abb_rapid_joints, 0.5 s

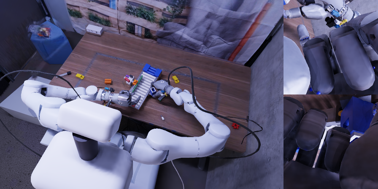R joints 7 -66 -93 -103 -17 11 3, 521 -78 82, 1 24 -97, -88 -45 -12, 52, tips -56 -133 241, -52 -199 242, -19 -136 143, 4 -133 146, 21 -137 140. L joints 10 69 95 -113 127 29 28, 424 15 140, 92 -39 -10, -33 -87 37, 44, tips -85 139 217, -84 193 218, -35 142 113, -14 142 110, 7 145 107. Camera -170 -242 1221, 48 18 -86, 34 -94 0
T_ROB_R: MoveAbsJ [7.0,-65.9,-92.8,-103.5,-16.6,10.7,3.1], vmax, fine, tool0;
T_ROB_R: g_MoveTo 52.5;
T_ROB_R: Set_thumb [-55.7,-133.1,241.4];
T_ROB_R: Set_index [-52.2,-198.6,241.7];
T_ROB_R: Set_middle [-18.9,-135.5,143.5];
T_ROB_R: Set_ring [4.3,-132.6,146.3];
T_ROB_R: Set_little [21.1,-136.9,139.7];
T_ROB_L: MoveAbsJ [10.2,69.1,95.1,-113.0,126.7,28.7,27.7], vmax, fine, tool0;
T_ROB_L: g_MoveTo 43.8;
T_ROB_L: Set_thumb [-84.8,138.9,217.3];
T_ROB_L: Set_index [-83.9,193.2,217.5];
T_ROB_L: Set_middle [-35.1,141.8,113.4];
T_ROB_L: Set_ring [-13.9,141.7,109.6];
T_ROB_L: Set_little [7.1,145.0,107.1];

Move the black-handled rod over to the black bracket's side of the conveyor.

T_ROB_R: MoveAbsJ [6.9,-65.9,-92.8,-103.3,-16.7,11.1,2.4], vmax, fine, tool0;
T_ROB_R: g_MoveTo 0.0;
T_ROB_R: Set_thumb [-51.3,-142.3,239.7];
T_ROB_R: Set_index [-48.7,-188.6,240.8];
T_ROB_R: Set_middle [-18.9,-135.4,143.7];
T_ROB_L: g_MoveTo 46.9;
T_ROB_L: Set_thumb [-84.8,139.1,217.3];
T_ROB_L: Set_index [-83.5,192.4,217.5];
T_ROB_L: Set_middle [-35.1,141.7,113.6];
